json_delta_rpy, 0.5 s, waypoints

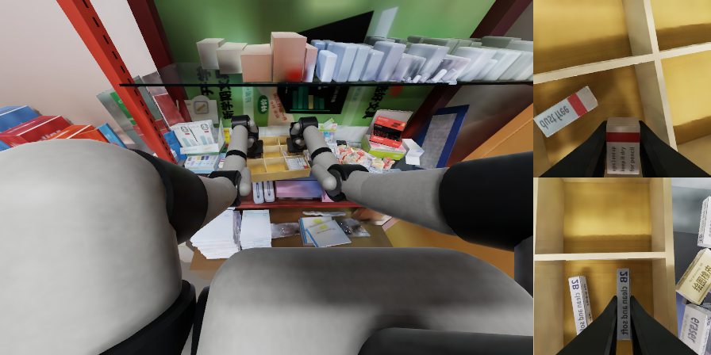R 708 -83 42, 54 4 -84, 11 -99 2, 10. L 672 109 33, 40 -21 -89, -8 -98 20, 25. Base. Camera 63 60 512, 69 0 -72, 0 -100 0

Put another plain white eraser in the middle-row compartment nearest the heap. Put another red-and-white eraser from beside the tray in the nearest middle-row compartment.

{"right": {"position": {"x": -2.0, "y": 1.5, "z": -5.0}, "rotation": {"roll": 0.4, "pitch": 0.5, "yaw": 0.2}, "grip": 0.04}, "left": {"position": {"x": -0.3, "y": 2.0, "z": -1.2}, "rotation": {"roll": 0.6, "pitch": 0.1, "yaw": 0.3}, "grip": 0.22}}
